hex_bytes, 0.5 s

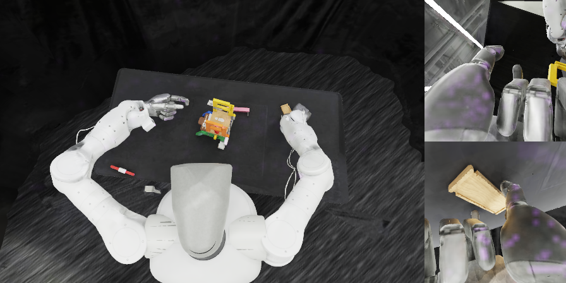R 394 1272 536, -9 98 16, -87 0 -49, 61, tips -53 -61 201, -51 -134 202, -24 -78 98, -3 -82 92, 18 -87 80. L -121 955 445, 92 -24 -31, 38 71 59, 31, tips -45 73 197, -45 112 197, -25 75 101, -5 78 96, 15 80 86. Camera 1288, -1 96 30, 100 1 0

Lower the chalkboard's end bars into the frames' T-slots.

7D37EC8228008118048B482F7A57F682485D7FB800800800800800800800800800800800800800800800A88800800800800800800800800800800800800800800800
